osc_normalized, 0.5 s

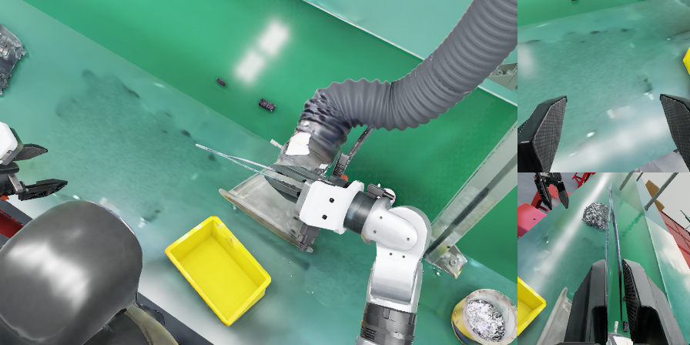R 281 -60 317, -4 99 -15, 84 12 53, 10. L 164 277 165, 75 -33 -57, -36 -93 7, 69. Camera 14 -213 964, 36 24 -90, 55 -83 0

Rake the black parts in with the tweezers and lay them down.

[0.000, 0.000, 0.000, 0.000, 0.000, 0.000, 1.00, 0.164, -0.351, 0.237, -0.012, -0.346, -0.462, 0.18]
